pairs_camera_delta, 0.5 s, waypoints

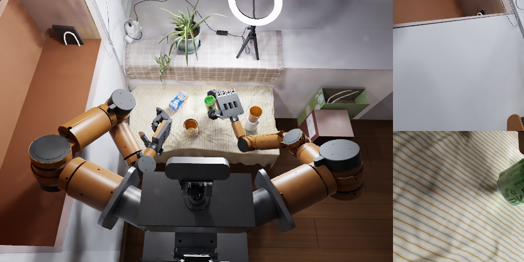R 87 -147 1490, -49 19 85, -27 89 -36, 61, tips -92 -70 152, -120 -142 148, -86 -152 152, -37 -90 43, -19 -109 34. L -262 -29 1333, -87 -33 37, 38 -93 4, 116, tips -96 58 161, -153 181 143, -127 202 140, -37 90 41, -19 109 33. Camera 1391, 1 -42 -91

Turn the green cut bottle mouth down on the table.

R: position x=-3 y=+26 z=+25 rotation rx=-1.3 ry=-8.2 rz=-2.1 grip=-1 thumb thumb_x=+0 thumb_y=+0 thumb_z=+0 index index_x=+0 index_y=+0 index_z=+0 middle middle_x=+0 middle_y=+0 middle_z=+0 ring ring_x=+0 ring_y=+0 ring_z=+0 little little_x=+0 little_y=+0 little_z=+0 | L: position x=+0 y=+0 z=+0 grip=-1 thumb thumb_x=+1 thumb_y=+0 thumb_z=+0 index index_x=+0 index_y=+0 index_z=+0 middle middle_x=+0 middle_y=+0 middle_z=+0 little little_x=+0 little_y=+0 little_z=+0
